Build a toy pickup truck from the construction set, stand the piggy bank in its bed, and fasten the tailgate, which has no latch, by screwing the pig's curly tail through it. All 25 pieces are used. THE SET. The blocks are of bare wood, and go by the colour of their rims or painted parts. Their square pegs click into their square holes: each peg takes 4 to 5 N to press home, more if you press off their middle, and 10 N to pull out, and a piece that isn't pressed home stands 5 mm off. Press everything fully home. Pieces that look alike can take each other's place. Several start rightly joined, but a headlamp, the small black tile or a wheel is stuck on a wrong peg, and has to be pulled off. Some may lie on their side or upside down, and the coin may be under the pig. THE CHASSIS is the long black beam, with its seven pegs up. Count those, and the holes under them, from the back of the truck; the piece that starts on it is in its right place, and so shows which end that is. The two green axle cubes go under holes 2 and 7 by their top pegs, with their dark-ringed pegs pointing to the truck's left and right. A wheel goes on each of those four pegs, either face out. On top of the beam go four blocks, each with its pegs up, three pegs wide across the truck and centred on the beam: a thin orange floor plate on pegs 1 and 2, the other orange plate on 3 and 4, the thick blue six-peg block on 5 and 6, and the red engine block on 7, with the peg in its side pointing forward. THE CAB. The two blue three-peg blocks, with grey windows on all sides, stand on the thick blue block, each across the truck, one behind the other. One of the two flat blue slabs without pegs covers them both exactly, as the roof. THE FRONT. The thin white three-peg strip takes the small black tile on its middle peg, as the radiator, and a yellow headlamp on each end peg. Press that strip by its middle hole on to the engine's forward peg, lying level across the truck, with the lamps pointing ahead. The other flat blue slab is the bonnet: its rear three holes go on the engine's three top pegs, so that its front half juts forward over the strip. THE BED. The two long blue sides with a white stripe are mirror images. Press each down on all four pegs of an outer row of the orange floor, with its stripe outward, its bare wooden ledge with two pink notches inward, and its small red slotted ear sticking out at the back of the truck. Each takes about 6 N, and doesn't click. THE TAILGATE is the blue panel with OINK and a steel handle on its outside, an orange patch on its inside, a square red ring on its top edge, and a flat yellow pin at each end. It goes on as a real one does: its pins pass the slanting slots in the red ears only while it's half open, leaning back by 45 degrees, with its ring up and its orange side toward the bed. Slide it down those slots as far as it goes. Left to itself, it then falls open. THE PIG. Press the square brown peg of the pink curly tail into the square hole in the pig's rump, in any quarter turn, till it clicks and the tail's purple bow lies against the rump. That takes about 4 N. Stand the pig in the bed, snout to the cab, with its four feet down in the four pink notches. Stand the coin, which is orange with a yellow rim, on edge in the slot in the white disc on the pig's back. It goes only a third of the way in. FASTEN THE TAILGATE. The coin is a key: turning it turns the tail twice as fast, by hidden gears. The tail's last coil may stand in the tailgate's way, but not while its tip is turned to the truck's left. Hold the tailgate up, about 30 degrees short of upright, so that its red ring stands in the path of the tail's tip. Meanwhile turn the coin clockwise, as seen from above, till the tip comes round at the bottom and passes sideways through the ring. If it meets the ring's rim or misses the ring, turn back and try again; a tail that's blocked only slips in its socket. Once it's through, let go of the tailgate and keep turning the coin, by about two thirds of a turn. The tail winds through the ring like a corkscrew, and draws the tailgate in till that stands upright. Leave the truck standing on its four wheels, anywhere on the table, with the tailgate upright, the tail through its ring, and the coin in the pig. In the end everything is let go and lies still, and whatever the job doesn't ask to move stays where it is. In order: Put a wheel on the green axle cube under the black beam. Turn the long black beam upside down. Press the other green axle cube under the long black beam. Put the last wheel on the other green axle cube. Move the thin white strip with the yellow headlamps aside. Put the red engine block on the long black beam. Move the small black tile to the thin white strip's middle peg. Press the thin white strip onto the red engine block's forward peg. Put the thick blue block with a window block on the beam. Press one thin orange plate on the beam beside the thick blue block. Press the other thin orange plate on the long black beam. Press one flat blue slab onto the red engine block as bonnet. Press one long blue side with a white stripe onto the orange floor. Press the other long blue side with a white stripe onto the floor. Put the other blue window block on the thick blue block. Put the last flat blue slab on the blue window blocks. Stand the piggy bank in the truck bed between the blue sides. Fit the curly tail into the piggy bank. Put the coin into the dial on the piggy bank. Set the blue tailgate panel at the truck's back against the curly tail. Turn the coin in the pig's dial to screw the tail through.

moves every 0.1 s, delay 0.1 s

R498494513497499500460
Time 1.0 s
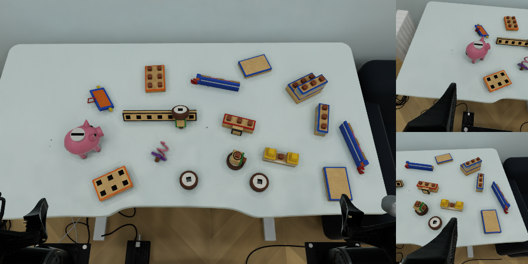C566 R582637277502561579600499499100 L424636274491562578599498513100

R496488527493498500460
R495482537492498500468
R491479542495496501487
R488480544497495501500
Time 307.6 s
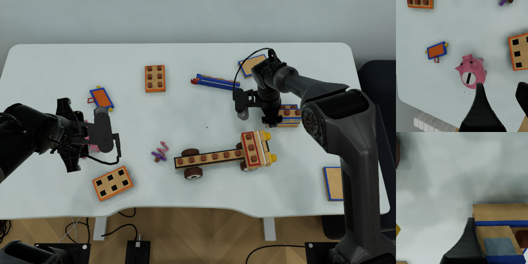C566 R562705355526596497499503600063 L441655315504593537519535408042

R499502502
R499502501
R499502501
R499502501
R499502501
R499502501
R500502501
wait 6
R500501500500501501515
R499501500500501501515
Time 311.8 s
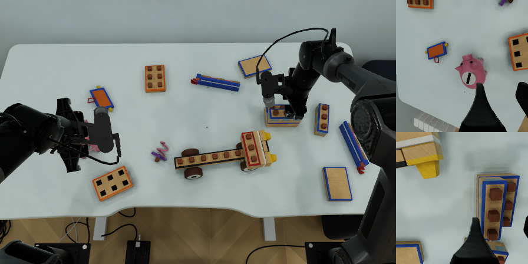C566 R569687352500600498500502600054 L441655315504593537519535408042

R501501499
hold
R501500498
R501500498
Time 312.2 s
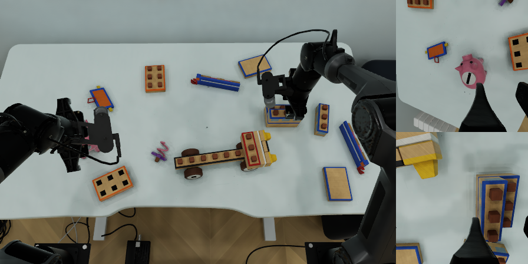C566 R569687351499600498500502600054 L441655315504593537519535408042

hold
hold
hold
R501507500
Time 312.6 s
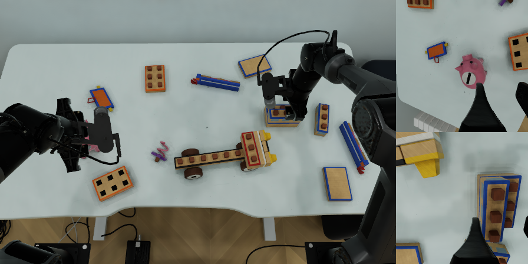C566 R569688351499600498499502600054 L441655315504593537519535408042

R501514501
R501513501
R501515499
R501515499
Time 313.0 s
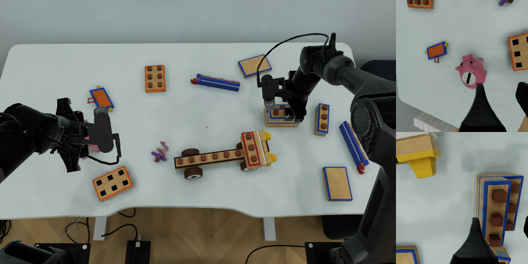C566 R569691352499600499499501600054 L441655315504593537519535408042

R501516499
R501512499499499500500
R501510499
R501510499
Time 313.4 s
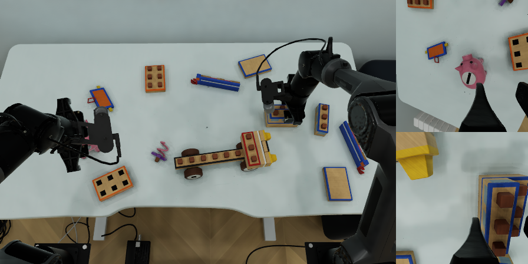C566 R569694352499600498498501600054 L441655315504593537519535408042

R501511499
R501512499
R501512499
R500509499
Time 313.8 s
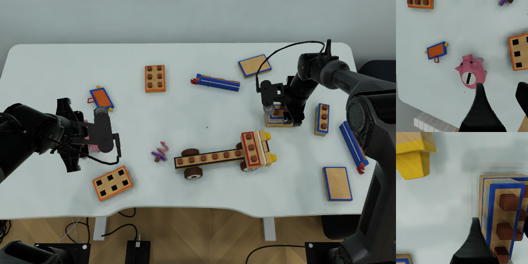C566 R570697352499600499498501600054 L441655315504593537519535408042

R500506498
R500504498
R500503498
R500503499
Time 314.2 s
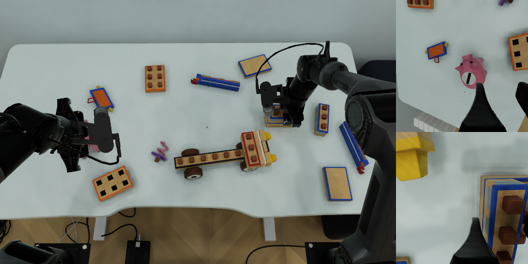C566 R570698351499600498498502600054 L441655315504593537519535408042

R500503499
R500502499
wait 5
R500501500500499500460
R500501500500499500460
R500500500500500501461
R500500500500500500470
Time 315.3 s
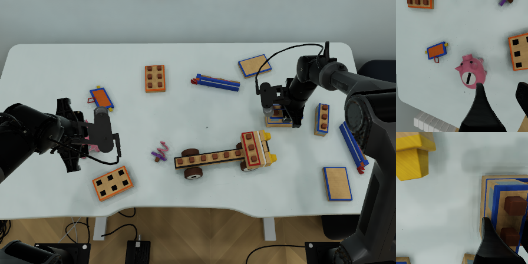C566 R570698351499600498498502600031 L441655315504593537519535408042

R500501500500500500470
R500501500500500500470
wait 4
R497484500
R495468500500502500490
R484453498501509500490
R475442497502515500490
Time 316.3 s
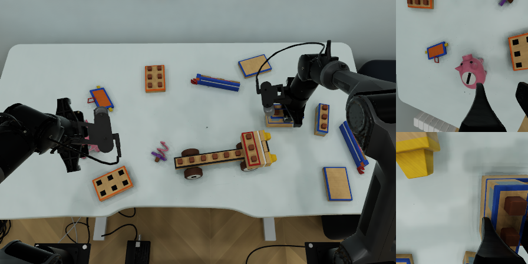C566 R569693350499600497500503600031 L441655315504593537519535408042

R466444495502520500490
R463451492502522500490
R465459489501523500490
R466464488501524500490
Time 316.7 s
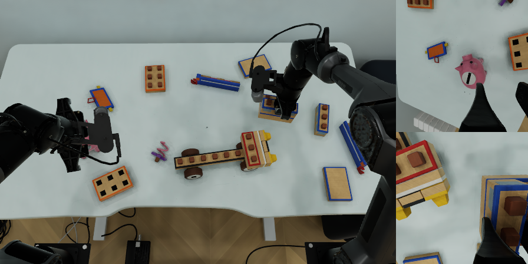C566 R558679347498600498523502597031 L441655315504593537519535408042

R467467487502524500490
R468469486502524500490
R469472485502524500490
R470475483502524500490
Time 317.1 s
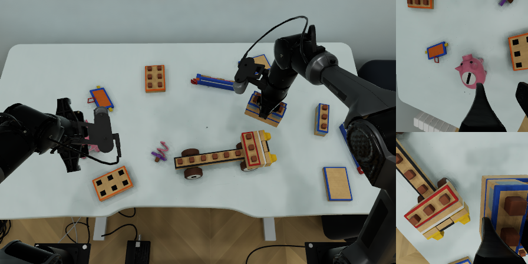C566 R547672342498600499548502588031 L441655315504593537519535408042

R472477482502524500490
R473479480501523500490
R474482479501523500490
R475485478501524500490
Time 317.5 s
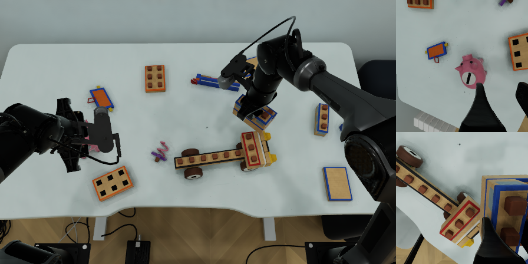C566 R537667336497600500569502573031 L441655315504593537519535408042

R476487477501524500490
R477489477501524500490
R478491478501523500490
R479494478501523500490
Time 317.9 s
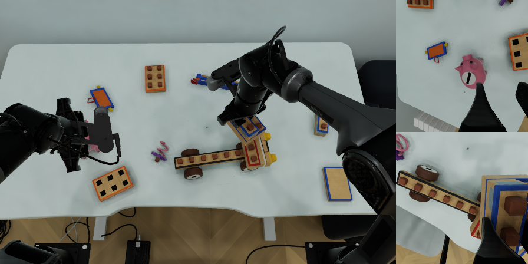C566 R530666329497600500584502555031 L441655315504593537519535408042

R481498477501524500490
R483501479502522500490
R487500487503516501490
R492503493503511501490
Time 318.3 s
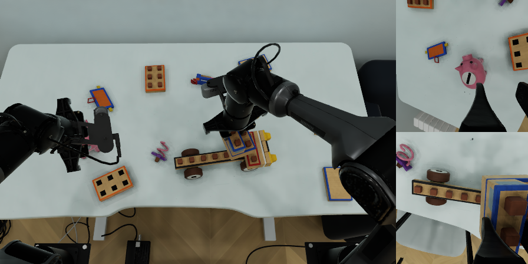C566 R523668320499600498595502530031 L441655315504593537519535408042

R495504496503508501490
R497505497503506501490
R497505498503505501490
R497504499503504500490
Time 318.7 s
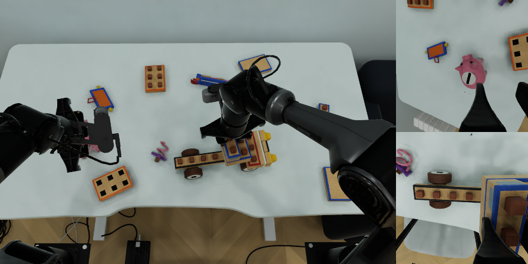C566 R522672318498600499597502522031 L441655315504593537519535408042

R497503499503503500490
R497503498502503500490
R497505498502503500490
R498504499502502500490
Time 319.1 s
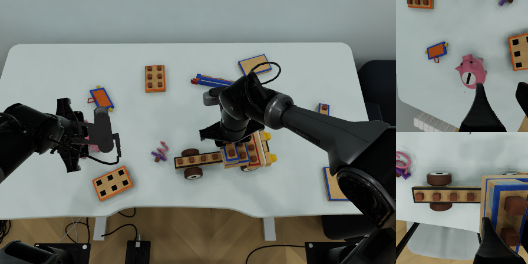C566 R522673318498600499598502519031 L441655315504593537519535408042

R498501500
R498499501
R498497501
R498497501
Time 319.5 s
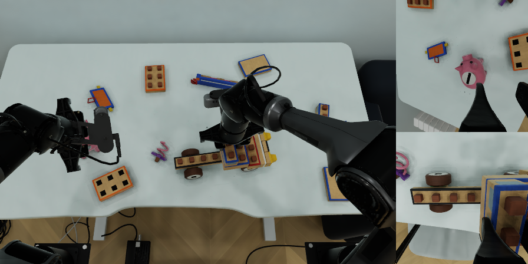C566 R522675317498600500598502517031 L441655315504593537519535408042

R498497501
R498497502
R498497502
R498497502
R498497502
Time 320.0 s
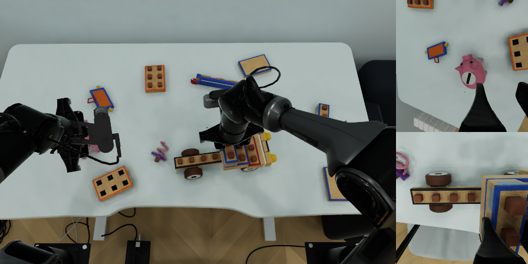C566 R522675317498600500598502517031 L441655315504593537519535408042

R498497502
R498497502
R499497502
R499497502
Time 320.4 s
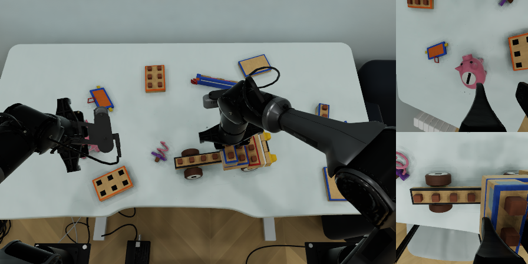C566 R522675317499600500598501518031 L441655315504593537519535408042

R499498501
R499498501
R499497501
R499497501
R499498501
R499498501
R499497501
R499497501
R499497501
R499498501
R499498501
R499498501
R501501503500501501490
R502505505
R502505504
R502507503
R503510501
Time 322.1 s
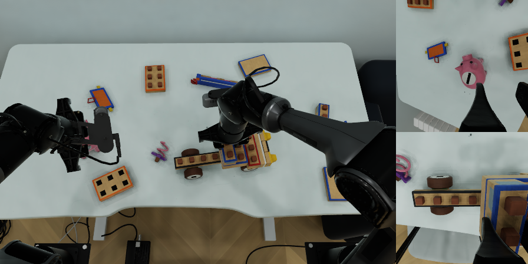C566 R521675318498600502598502518031 L441655315504593537519535408042

R504511500
R505512499
R506513499
R506512499
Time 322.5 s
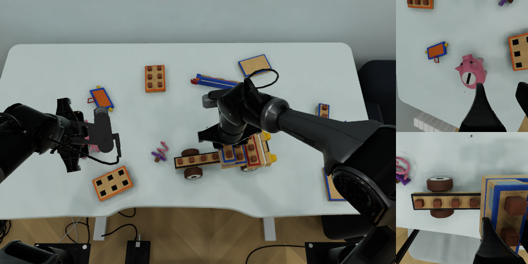C566 R521678318497600502598502517031 L441655315504593537519535408042

R506509499
R505506499
R505505498
R504505498
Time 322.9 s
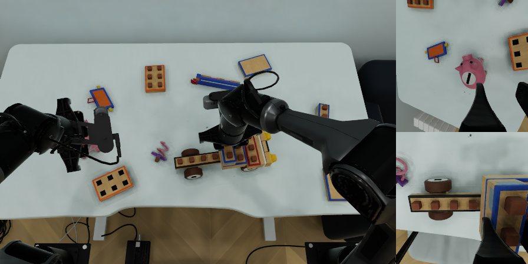C566 R521679318497600502599502517031 L441655315504593537519535408042

R504505498
R504504498
R504504498
R504504498
R504504498
R504504498
R504504499
R503503499
R501502499
hold
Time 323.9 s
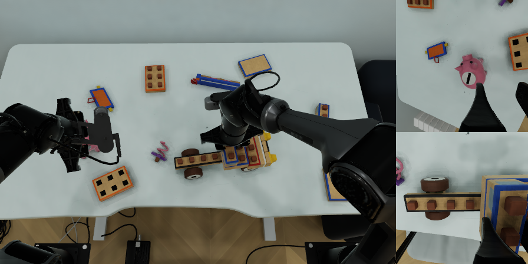C566 R523680318498600501598502517031 L441655315504593537519535408042

hold
R500501499499501501490
R501501499
hold
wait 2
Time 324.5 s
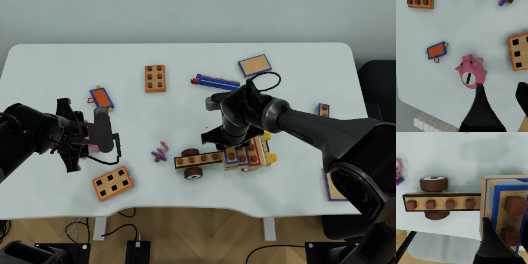C566 R523680318497600501599503516031 L441655315504593537519535408042

hold
R500502500
R500503500
R500505500
R500506500
R500505500
R500503500
